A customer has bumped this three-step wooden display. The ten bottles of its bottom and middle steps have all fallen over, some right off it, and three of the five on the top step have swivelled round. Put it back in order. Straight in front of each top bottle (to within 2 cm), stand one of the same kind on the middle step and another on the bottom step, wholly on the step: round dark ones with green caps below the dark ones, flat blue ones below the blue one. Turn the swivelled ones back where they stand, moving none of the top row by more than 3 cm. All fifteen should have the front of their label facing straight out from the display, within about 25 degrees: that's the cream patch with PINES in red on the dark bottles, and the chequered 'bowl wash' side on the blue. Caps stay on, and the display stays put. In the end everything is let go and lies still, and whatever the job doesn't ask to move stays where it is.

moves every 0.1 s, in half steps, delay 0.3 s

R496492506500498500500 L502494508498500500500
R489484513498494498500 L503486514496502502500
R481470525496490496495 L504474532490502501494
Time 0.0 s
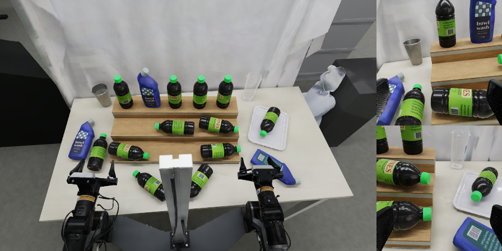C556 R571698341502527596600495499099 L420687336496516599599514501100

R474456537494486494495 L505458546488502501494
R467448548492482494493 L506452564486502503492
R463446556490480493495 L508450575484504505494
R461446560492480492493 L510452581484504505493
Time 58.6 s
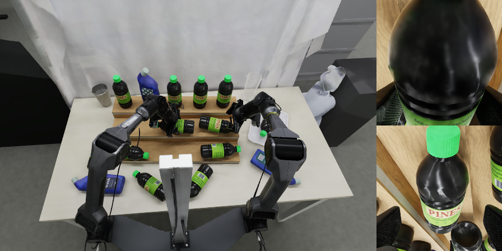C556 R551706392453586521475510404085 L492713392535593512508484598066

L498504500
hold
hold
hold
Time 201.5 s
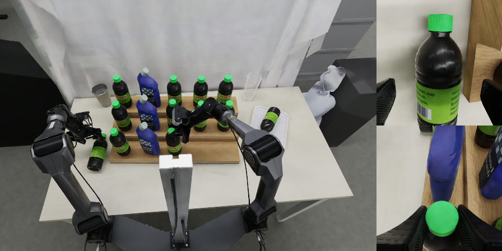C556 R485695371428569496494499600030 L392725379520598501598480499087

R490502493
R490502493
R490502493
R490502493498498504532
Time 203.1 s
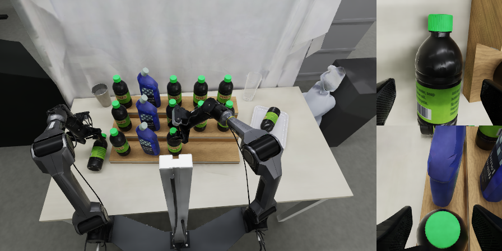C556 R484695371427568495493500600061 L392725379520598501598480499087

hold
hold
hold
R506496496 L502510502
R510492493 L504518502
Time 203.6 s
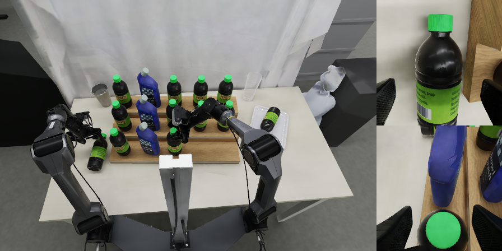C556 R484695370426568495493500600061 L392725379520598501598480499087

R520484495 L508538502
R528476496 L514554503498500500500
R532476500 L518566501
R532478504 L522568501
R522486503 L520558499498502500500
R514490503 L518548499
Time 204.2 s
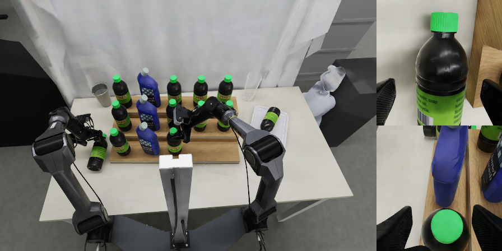C556 R486693370426567494492500600061 L392730379520598500598480500087

R508494502 L512530499
R508496502 L510516501
R508496502 L508508500
R506496502 L508506500
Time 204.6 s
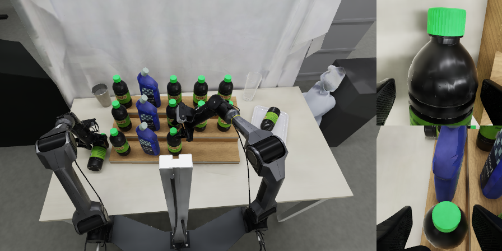C556 R489691370426567493492501600061 L394739378520598498598480500087

R504498500 L508506500
L508506500
L506506498500502498460
L504504498500502498460
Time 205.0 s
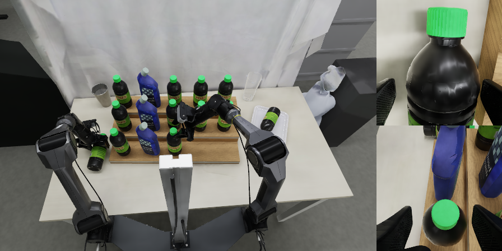C556 R489690370426567495493500600061 L394740378520598499598480500087

L502502500500500500465
L500502500500500500473
L500502500500500500473
L500502500500500500473
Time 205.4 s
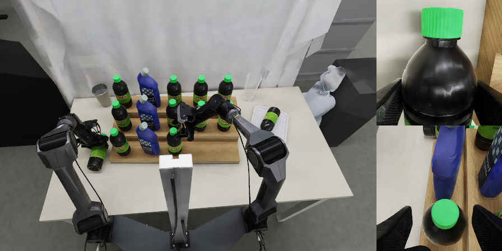C556 R489690370426567495493500600061 L395740378520598499598480499066

L500488498
L500474498
L500464498
L500456500
L500450500
L498446502
L498446504
L496446506
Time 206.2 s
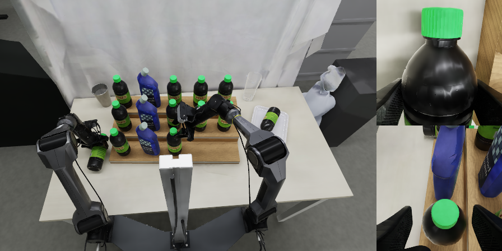C556 R489690370426567495493500600061 L396739378521598498598479499065

L494444508
L494444508
L494450508
L494456508
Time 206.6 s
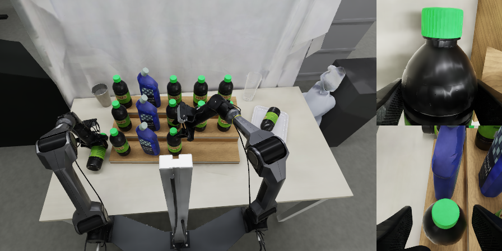C556 R490690370426567495493500600061 L396737378521598497598479499065

L494462508
L494462506
L494462506
L494462506
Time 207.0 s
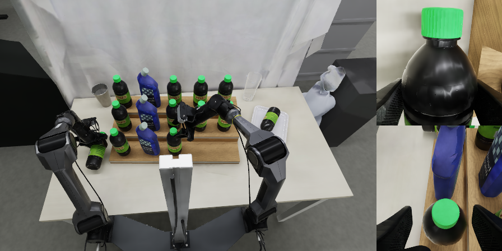C556 R490690370426567495493500600061 L396735378521598497598479499065

L496468506
L498482504
L500492502
hold
hold
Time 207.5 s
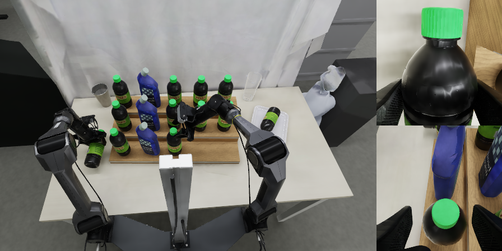C556 R490690370426567495493500600061 L395731379520598499598480499065

hold
R510498499500506500500 L500488496504500498490
R520496497500510500500 L503476490508502496490
R538492494500520498500 L505462474512502495490
R552490495498530498500 L504454460514502495490
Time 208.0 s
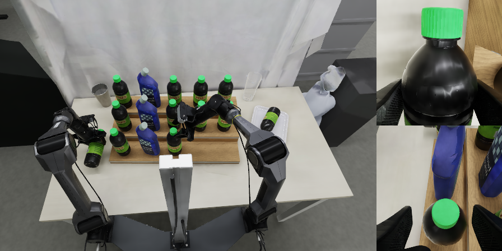C556 R490690370426568495493500600061 L395730379520598499598480499065

R567488492498538498505 L509450450516500495490
R575488490498540496505 L511450447518500497490
R581488488500542496505 L519454445520498497490
R583488486500544496500 L523456445520498499490
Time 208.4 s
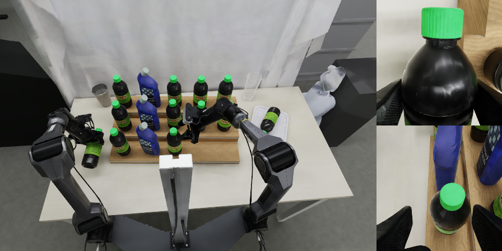C556 R498689367427568503506502600063 L396721373522597505598478496065

R583488486500544498500 L527460447520500501490
R583488486500544498500 L531462448518500501490
R583490486500546498500 L535464450520500501490
R585490487500546498500 L539466452520500501490
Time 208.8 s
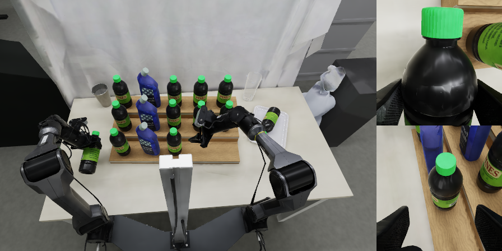C556 R511686364431570520529502596068 L400712363522596514597478494065

R585490485500546500506 L545468454520500503490
R585490485502546500506 L550470459520500503490
R585492485502546500506 L556474467520502501490
R585492485502548498500 L564476473520502499490
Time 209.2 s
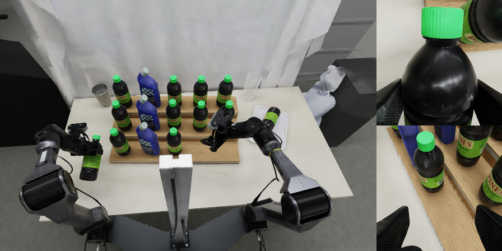C556 R525684360439571536552502585070 L407705352521595523598481491065

R585492483502548498500 L569478484520504499490
R587490483504550500500 L573478492520504497490
R587490483504550500505 L574480504522504497490
R585492481504550500505 L575480514522504495490
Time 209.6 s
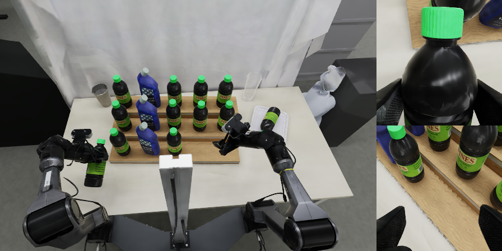C556 R537682357449570550570501571075 L415700346520593530598483486065

R583494479504550498505 L577480520524506493490
R584494475502550498500 L579480524524506493490
R584494475502550498500 L579480528524508493490
R582494474504550498500 L580480532525508491490
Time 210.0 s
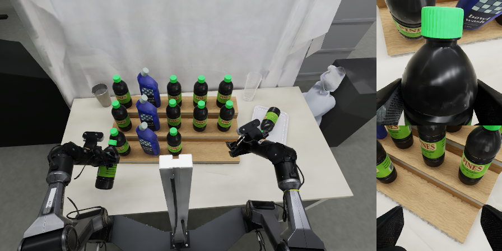C556 R552680354466569564588499548080 L428696343523590537596484478065

R580494474504550498505 L580478534525508491490
R580492474504550498505 L580476536527510491490
R580494474504550500500 L582476539527510489490
R578494472504550498500 L584476541527510487490
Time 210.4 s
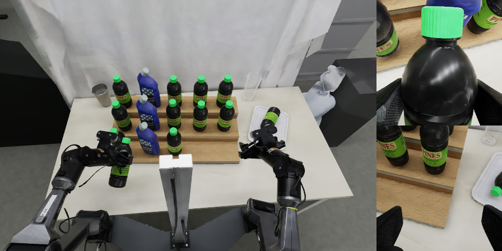C556 R567678349490566575598496517084 L444694344530585544593483467065

R576494472504550498500 L586478541527510487490
R576492472506550498500 L588478541527510487490
R580490470506552496500 L590476541527510485490
R580488472508550496500 L592472541529512484490
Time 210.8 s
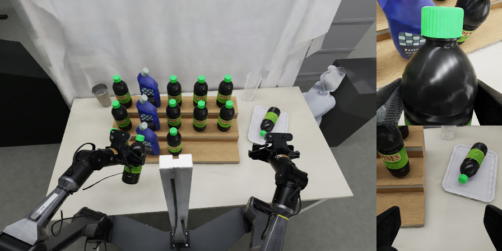C556 R579677344511564576599496489086 L458691346538579549589483457065

R582486470510550497500 L596468541529512484490
R582486470510550495500 L598462543531512482490
R582484468510550495500 L600460543531510480490
R580484468510550495500 L600458543533512478490
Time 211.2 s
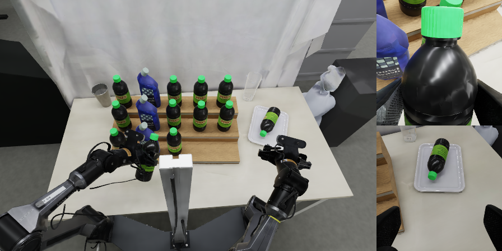C556 R590677340531562572593496463086 L469691348545574550585483449065

R584484463510552497500 L600458542531512478490
R588488461508552496500 L600456540533512478490
R564492473506536496500 L574458534527506479490
R564492471506534496500 L574458534527506479490
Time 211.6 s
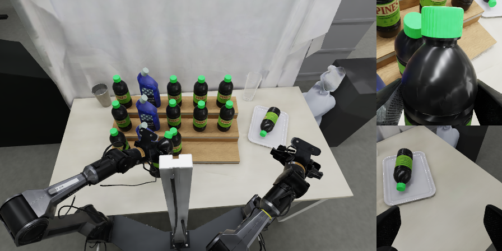C556 R604674333554558561576497435086 L485690351554566553578484440065

R572492466506538498500 L580458536527506477490
R559494475504530498500 L568458534525504479490
R535494490504516498500 L572456534527506477490
R518492499502506496500 L582454535529508476490
